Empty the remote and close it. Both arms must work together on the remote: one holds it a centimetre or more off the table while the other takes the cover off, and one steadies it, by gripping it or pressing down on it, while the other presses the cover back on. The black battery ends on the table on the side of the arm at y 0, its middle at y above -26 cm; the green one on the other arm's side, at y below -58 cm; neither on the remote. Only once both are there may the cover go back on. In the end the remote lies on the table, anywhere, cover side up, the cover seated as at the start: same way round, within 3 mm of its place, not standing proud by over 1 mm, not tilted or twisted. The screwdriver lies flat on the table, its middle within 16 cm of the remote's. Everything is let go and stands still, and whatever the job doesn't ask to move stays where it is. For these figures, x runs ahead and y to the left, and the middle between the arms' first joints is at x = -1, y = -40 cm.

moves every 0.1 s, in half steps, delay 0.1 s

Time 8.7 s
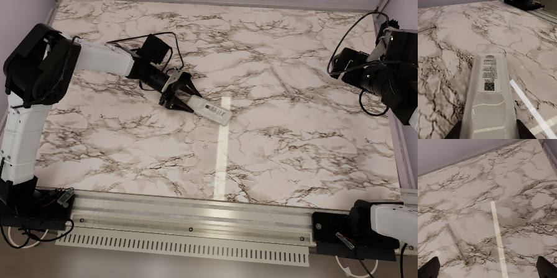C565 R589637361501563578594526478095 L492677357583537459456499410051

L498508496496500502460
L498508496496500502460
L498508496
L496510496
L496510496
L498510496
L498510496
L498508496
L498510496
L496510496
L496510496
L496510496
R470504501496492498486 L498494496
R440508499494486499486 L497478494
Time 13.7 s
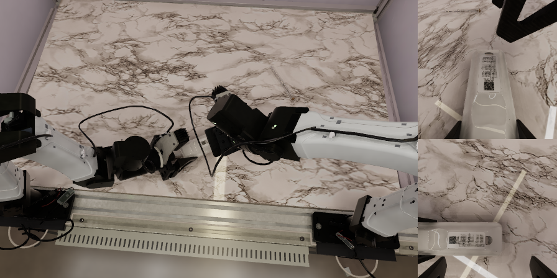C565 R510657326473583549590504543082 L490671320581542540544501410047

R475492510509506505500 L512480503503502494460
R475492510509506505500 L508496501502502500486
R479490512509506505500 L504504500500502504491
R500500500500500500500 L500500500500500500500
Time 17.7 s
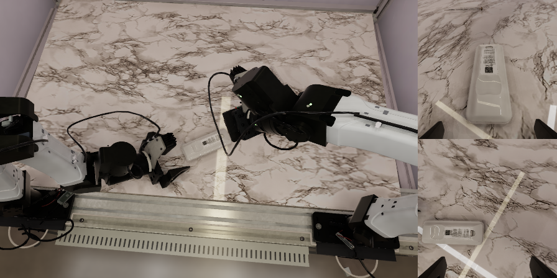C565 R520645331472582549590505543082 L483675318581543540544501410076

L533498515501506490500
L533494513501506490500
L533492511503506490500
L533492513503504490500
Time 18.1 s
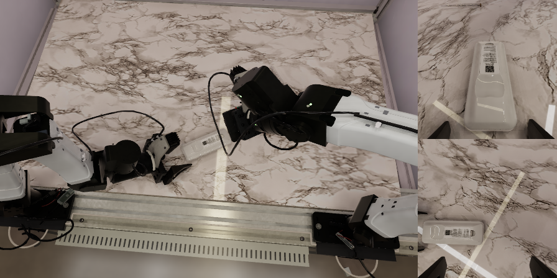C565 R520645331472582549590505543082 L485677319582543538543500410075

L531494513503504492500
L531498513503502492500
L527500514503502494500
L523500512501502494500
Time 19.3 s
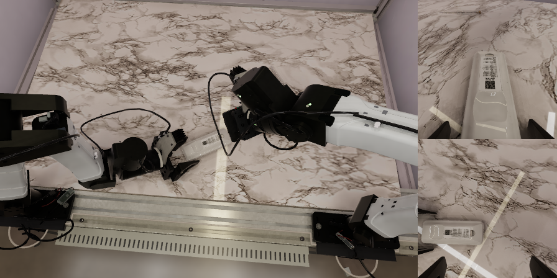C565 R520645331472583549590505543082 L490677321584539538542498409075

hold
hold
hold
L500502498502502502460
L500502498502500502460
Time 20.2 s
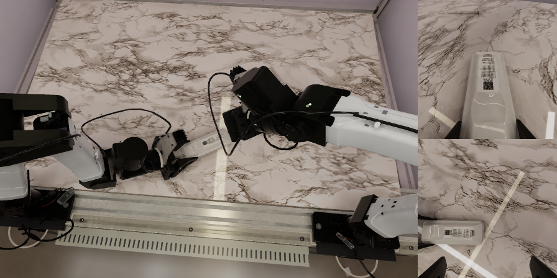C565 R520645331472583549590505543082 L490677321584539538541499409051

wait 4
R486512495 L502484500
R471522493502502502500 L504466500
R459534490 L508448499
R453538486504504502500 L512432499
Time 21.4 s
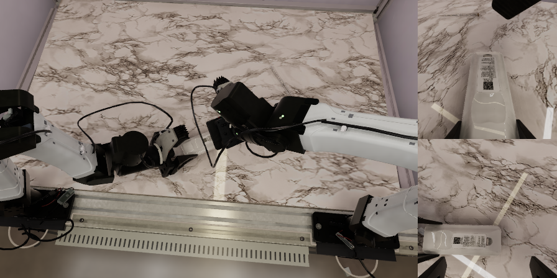C565 R510652329471581550590506543082 L490673321582544537541500409051

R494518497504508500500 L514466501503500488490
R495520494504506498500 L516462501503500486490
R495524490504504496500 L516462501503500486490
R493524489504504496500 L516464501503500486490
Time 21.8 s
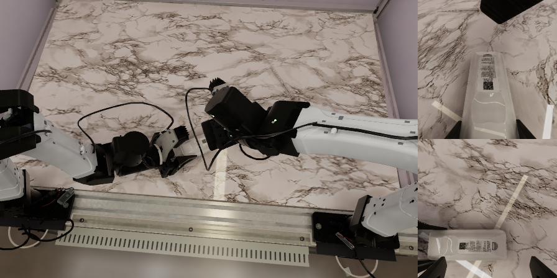C565 R508653329470580552591506542082 L490673321582544537541500409051

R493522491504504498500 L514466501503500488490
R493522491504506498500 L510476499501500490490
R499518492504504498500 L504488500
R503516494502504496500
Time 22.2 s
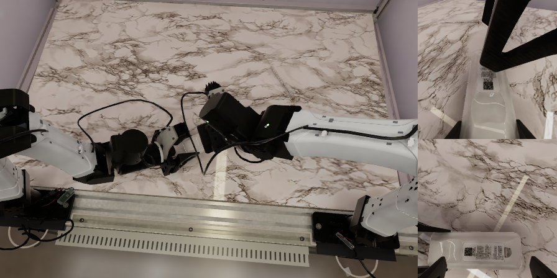C565 R505655328470580552591506542082 L492669321584539537541499409051

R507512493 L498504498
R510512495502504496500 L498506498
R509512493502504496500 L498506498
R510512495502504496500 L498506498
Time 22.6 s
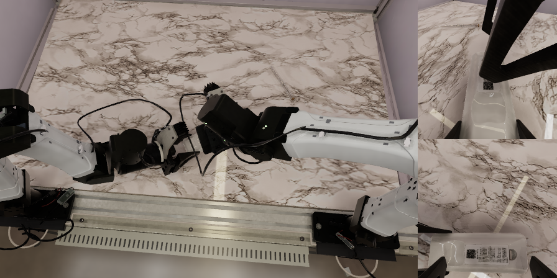C565 R505655328470580553591507541082 L492668321584538538541499409051

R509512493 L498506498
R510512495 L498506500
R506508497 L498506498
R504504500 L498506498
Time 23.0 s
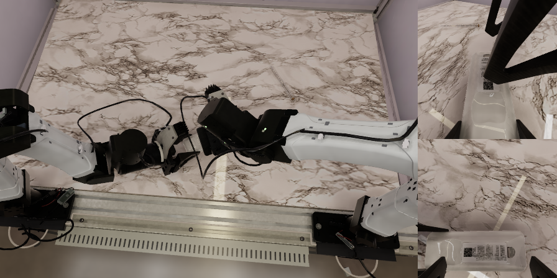C565 R506656328472580554592505540082 L492668321584538538541498409051

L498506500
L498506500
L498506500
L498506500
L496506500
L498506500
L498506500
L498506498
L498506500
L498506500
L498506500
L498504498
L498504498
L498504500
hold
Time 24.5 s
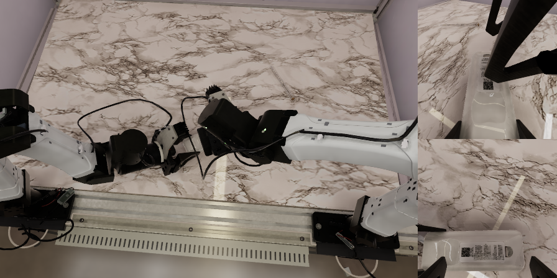C565 R506657328473580554592505540082 L492668321584539537541498409051

hold
R492510499
R484520499
R476528500500498500500
R474528502
R476520504
R482512506 L498502500
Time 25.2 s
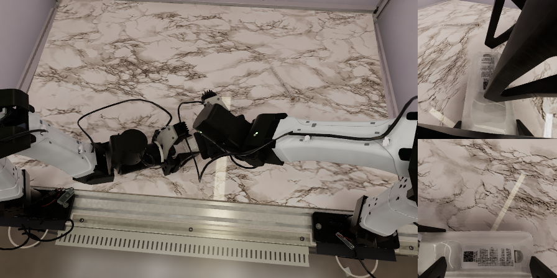C565 R504661327473581553591503541082 L492668321584539537541498409051

R484508505 L498500498
R488510503 L498498498
R492510503
R494512501 L498496500
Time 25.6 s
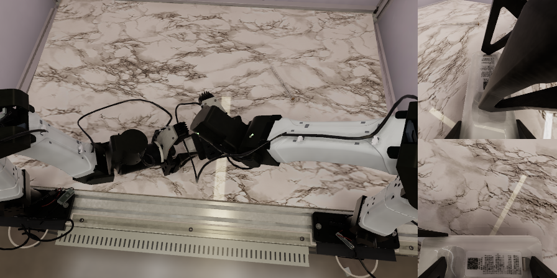C565 R502663328472580553591504541082 L491669321584540537541498409051

R496514500 L500490500
R496512500 L500488500
R498510500 L502488500
R498506500 L502484502
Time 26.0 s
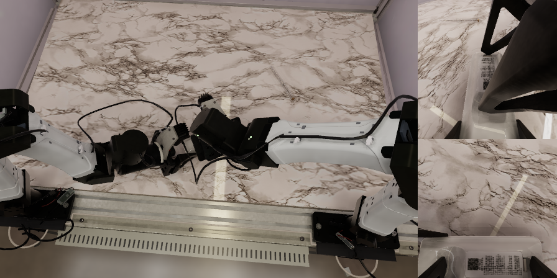C565 R502665328472580553591505542082 L491670321583541537541499409051

L504482502
L504482502
L504482500
L504482502501500494490
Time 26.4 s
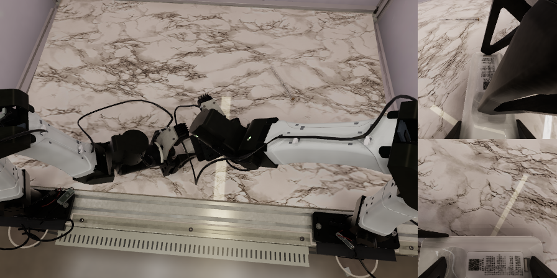C565 R502665328472580553591505541082 L491670321583542537541499409051

L504482502503500494490
L504484502503500494490
R504502500 L504484500503500494490
R504504500 L504484502501500494490
R504504500 L504484502501500494490
R504504500 L506486501501500494490
R504504500 L506486501501502494490
R504504498 L506486501501500494490
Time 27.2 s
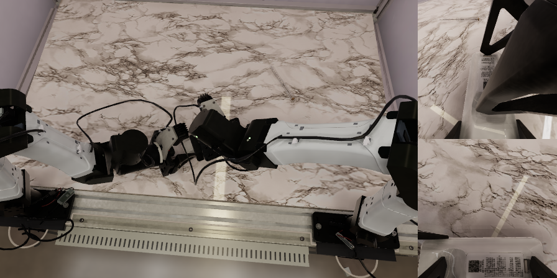C565 R501665328471579554591505541082 L491670321583542537541499409051

R504504498 L506486501
R504504498 L506486499
R504504498 L506486501
R504504498 L506488501
R504504498 L506488501
R504504498 L506488501
R502504498 L506488501
R502504496 L506488501
R502504498 L506488501
R502504496 L504488502
R502504498 L504488502
R502504496 L504488502
R502504498498498498493 L504488502
R502504496498498498493 L504488502
R502504498498498498495 L504490502
R498502498 L504490504
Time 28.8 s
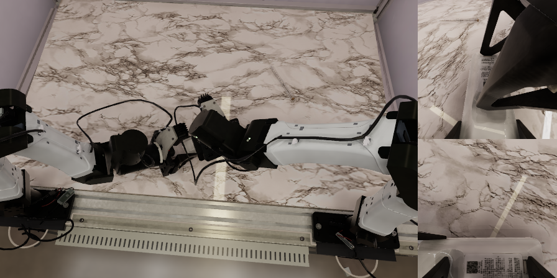C565 R502665328472579554591504540076 L491669321583541537541499409051

L504490502
L504490502
R500500498500498500493 L504490502
R500500498500498498493 L504492504
R498498498502498496489 L504490502
R498498500503500492491 L504492502
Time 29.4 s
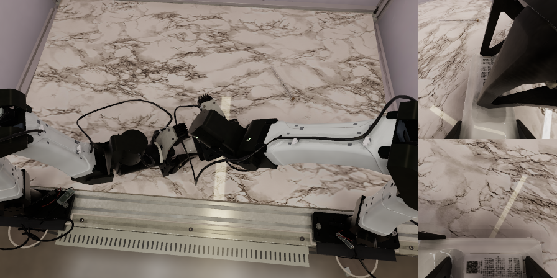C565 R502665328472579554591504541072 L491669320583541537541499409051

R498496500505500488491 L504492502
R498494500507500483492 L502492502
R500494500510500481490 L504492502
R500494500512500479490 L504492502
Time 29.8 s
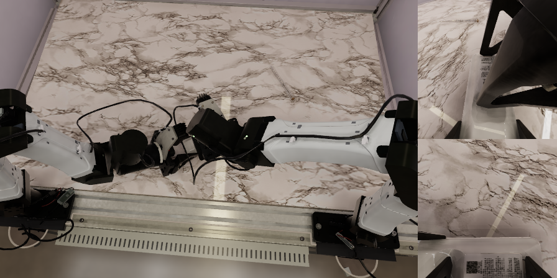C565 R502664328476581554591500541071 L491669320584541537541498409051

R498494500514500479490 L502492502
R498494500514498479490 L502494502
R498496500511498483490 L502494502
R498498500509498489490 L502494502
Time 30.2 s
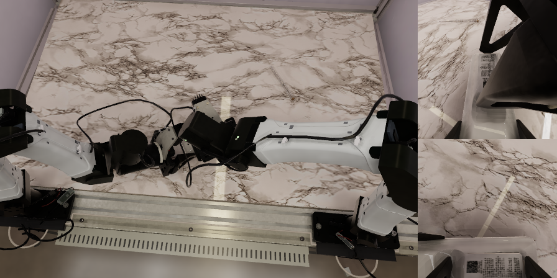C565 R501664328483580557591491540071 L491669320584541537541498409051

R498498500507498493490 L502494502
R498498500505498493490 L504492502
R498498500506498495490 L502494502
R498498500506498495490 L502494502
R498498500506498495490 L502494502
R498498500506498495490 L502494502
R498498500507498491490 L502494502
R496496500509498489490 L502494502
R496494500511498485490 L504494502
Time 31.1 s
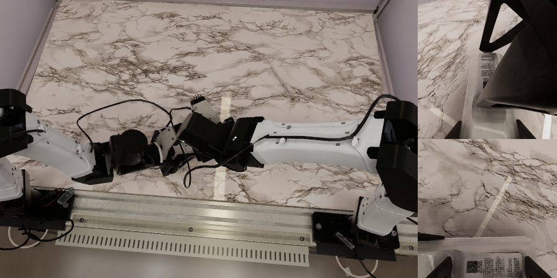C565 R501663328484580558591489540071 L491669320584541537541498409051

R496494500511498483490 L502494502
R498496500511498483490 L502494502
R498496500511498485490 L504494502
R498498500509498487490 L504494500
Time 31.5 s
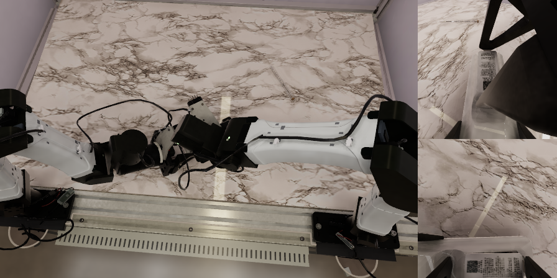C565 R501663328489580560590483540071 L491669321584541537541498409051

R498498500509498491490 L504494500
R498498500507498493490 L502494502
R498500500506498495490 L502494502
R498500500506498495490 L502494502
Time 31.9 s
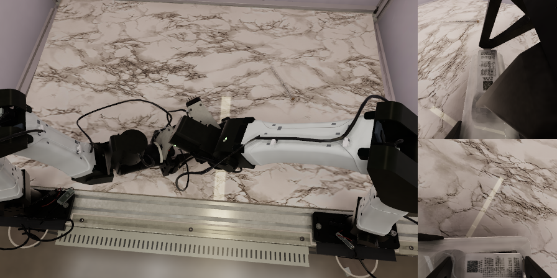C565 R501663328490579561590481539071 L491669321584541537541499409051

R496500500506498495490 L504494500
R496500500506498495490 L504494500
R496500500506498495490 L504494500
R496500500506498495490 L504494500
R494502497 L504492502
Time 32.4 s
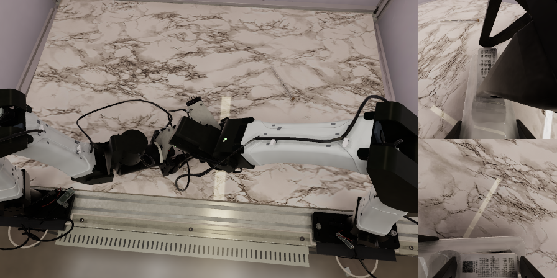C565 R502662328492578562590478538061 L491669321583541537541499409051

R492502497 L504492502
R491504495 L504492502
R490494495497496506514 L504492500
R490484495493496515514 L504492500
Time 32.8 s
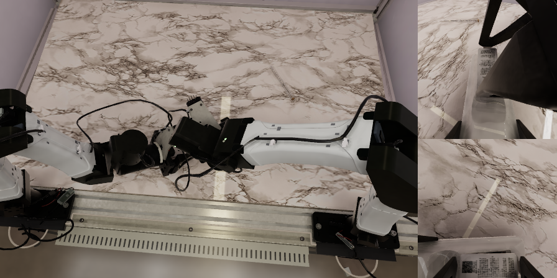C565 R502662328493578563590478538064 L491669321583541537541499409051

R500474498490496521511 L504492500
R510466499488496527500 L504494500
R518458504489496531500
R519454506489496533500 L496506500
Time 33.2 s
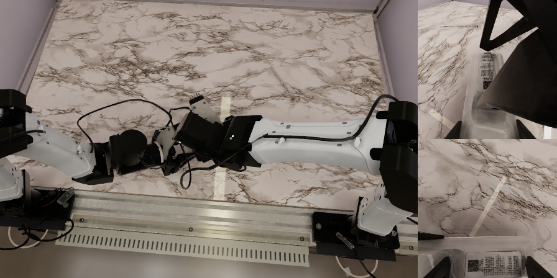C565 R503660327485581557591489540074 L493666321586536537541498409051

R513460507496480526476 L490518499499500508490
R509466509502464520476 L486530497497500512490
R511470511507452515481 L482540500497500516490
R499470510509442513500 L484534499497500512490
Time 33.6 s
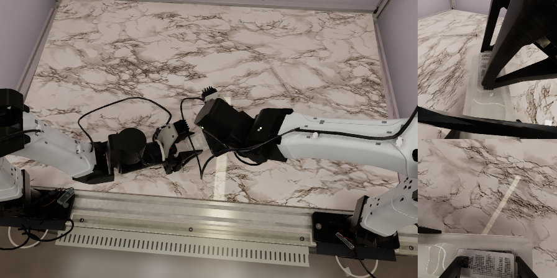C565 R508657328472582551587499549052 L494664320587534537540498408051

R495468510513438513500 L484534499497500512490
R495464512515436515500 L484534499497500512490
R497462512517436515500 L484532499497500512490
R493456515520436518500 L484530499497500512490
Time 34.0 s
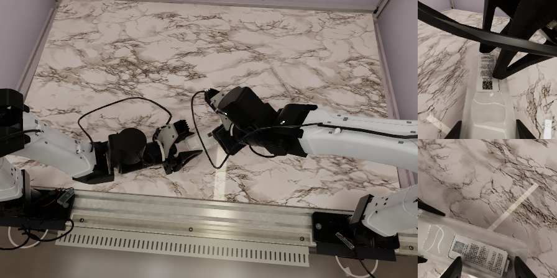C565 R511659327459582539571502571052 L493664321586535537540498409051

R482444518522436524500 L486528497497500510490
R474438518525434528500 L490526497497500510490
R472434519525434530487 L492524497497500508490
R472436519525434532487 L494520497499500508490
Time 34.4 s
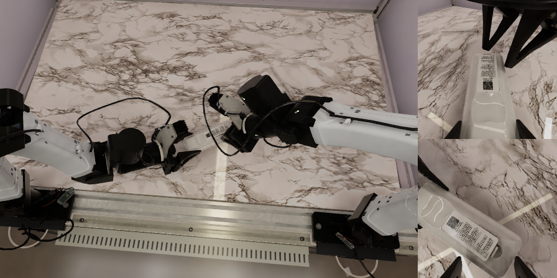C565 R513660328447581525549506587047 L492666321585536537541498409051

R471442517523434532491 L496516496499500506490
R471448517523434532500 L496514498
R469452517521432530500 L498510498
R470450519521432530500 L500506498
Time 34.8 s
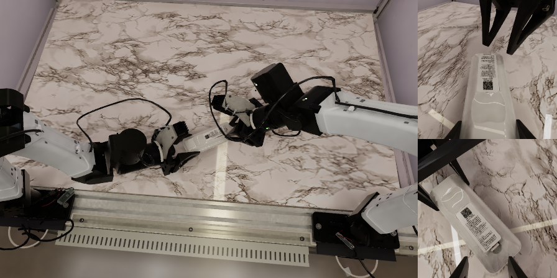C565 R514660328436577508523510597039 L492667321585538537541498409051

R470448519521432530500 L500504498
R473452514519434530500 L500504498
R477458510517434531500
R481462508515434529500
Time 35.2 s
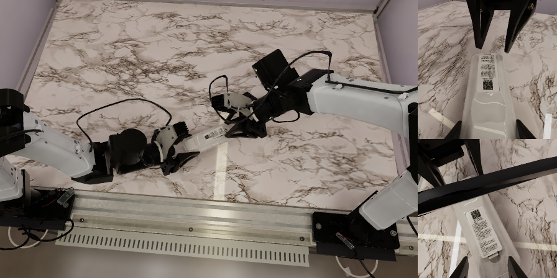C565 R512660329431571488494511599039 L492667321585539537541498409051

R485464507515434529500
R486466505515436529500
R490466501514452525500
R494464501514470521500
